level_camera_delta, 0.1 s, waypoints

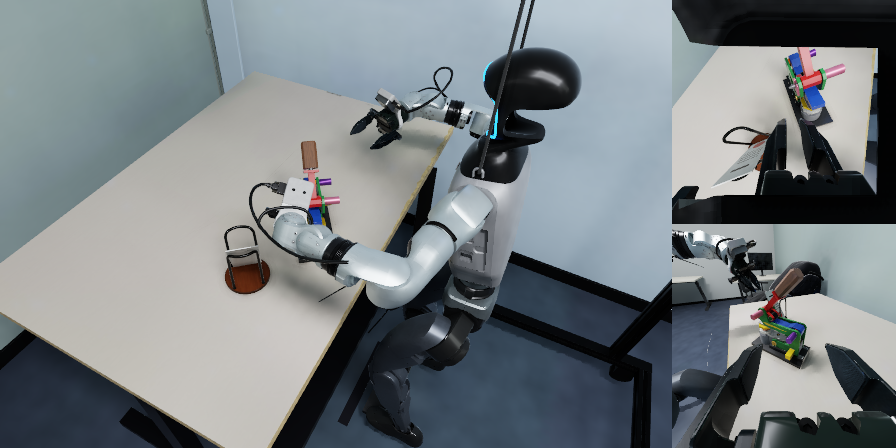R 72 658 910, -76 17 -63, -64 0 77, 70. L -83 663 644, -4 60 80, 97 23 -12, 16. Camera 843, 0 73 69, 100 -1 0

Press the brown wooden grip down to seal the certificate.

R500500500500499499501 L512496510516493483502
